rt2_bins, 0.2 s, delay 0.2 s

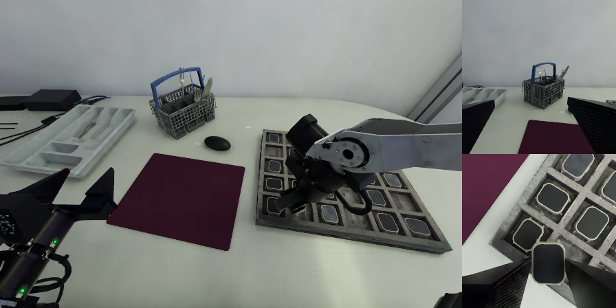R 246 -149 79, 17 8 -98, 43 -90 0, 39. L 241 296 202, 100 1 -4, 1 -100 2, 88. Camera 32 8 481, 69 1 -73, 1 -100 -1

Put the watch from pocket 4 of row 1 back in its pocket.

0 125 86 127 128 127 89 174 128 128 128 128 128 128 0
